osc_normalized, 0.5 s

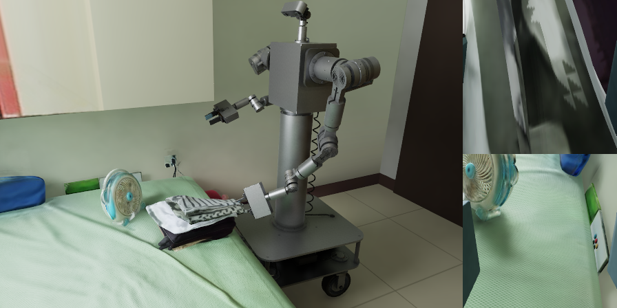R 316 -406 440, 93 1 -37, 13 -95 30, 49. L 323 61 122, 75 -48 -45, -23 45 -86, 47. Camera 855 1408 923, -33 -88 -34, -94 35 0

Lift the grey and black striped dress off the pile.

[0.000, 0.000, 0.000, 0.000, -0.001, 0.001, 0.03, -0.011, 0.001, 0.147, -0.128, -0.066, 0.071, 1.00]
